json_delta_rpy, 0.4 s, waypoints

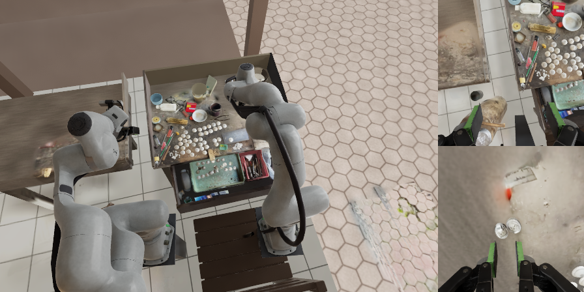R 699 -202 28, -2 0 -100, -95 30 2, 29. L 344 360 384, 46 0 -89, 0 -100 0, 88. Camera -196 -5 1238, 47 -3 -88, -7 -100 0

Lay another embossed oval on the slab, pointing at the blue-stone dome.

{"right": {"position": {"x": 6.7, "y": -1.8, "z": -13.0}, "rotation": {"roll": -0.4, "pitch": -0.8, "yaw": -1.6}}}
